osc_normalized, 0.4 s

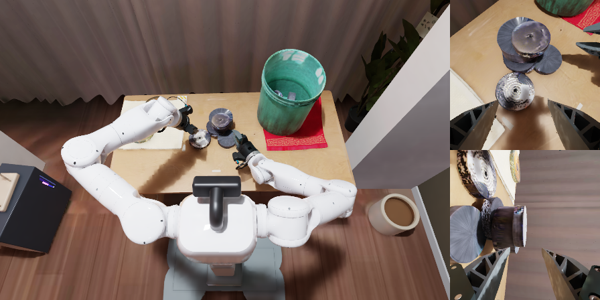R 487 -58 137, 85 51 -15, 15 5 99, 39. L 491 135 195, 32 -35 -88, -74 -67 0, 58. Camera -191 -34 1238, 47 1 -88, 0 -100 -2

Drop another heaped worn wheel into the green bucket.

[0.023, 0.045, -0.059, 0.017, 0.003, -0.015, 0.03, -0.072, 0.062, 0.015, 0.005, 0.010, -0.045, -0.44]
